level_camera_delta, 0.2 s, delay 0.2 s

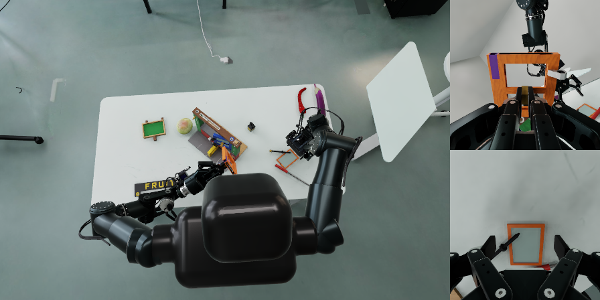R 323 1173 381, -10 99 -8, 62 0 -79, 83. L -8 962 258, 85 -24 47, 51 62 -60, 11. Camera 1214, -1 95 31, 100 1 0

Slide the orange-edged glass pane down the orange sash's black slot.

R500519498500500500500 L500500500500500500489
